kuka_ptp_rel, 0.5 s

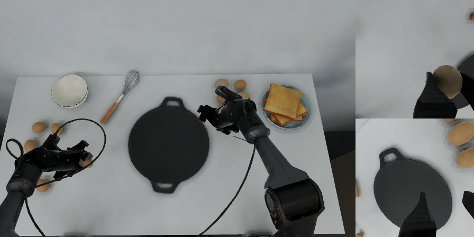R joints 15 105 -78 13 50 34, 390 -153 115, 20 25 -95, -41 -86 -31, 59. L joints 7 82 -43 -23 44 -26, 274 267 97, 22 -24 -95, 69 -65 33, 41. Camera 67 -48 985, 36 1 -93, -2 -100 -1

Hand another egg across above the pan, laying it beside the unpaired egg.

R: PTP_REL {A1 2.24, A2 3.03, A3 -3.77, A4 21.43, A5 7.60, A6 20.87}
R: GRIP(65.1)
L: PTP_REL {A1 -14.28, A2 8.71, A3 -2.63, A4 -32.79, A5 -6.08, A6 33.41}
L: GRIP(36.0)
